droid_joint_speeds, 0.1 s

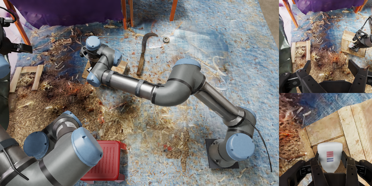R joints -25 -150 -42 -68 89 11, 510 279 110, 10 14 -99, 79 -61 0, 53. L joints -44 -53 -111 -85 70 41, 370 530 477, 48 -1 -88, -1 -100 1, 88. Camera -152 17 1143, 44 -2 -90, 1 -100 2

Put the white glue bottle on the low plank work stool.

[0.00, -0.03, -0.02, 0.05, 0.00, 0.00, 0.84, 0.00, 0.00, 0.00, 0.00, 0.00, 0.00, 0.00]
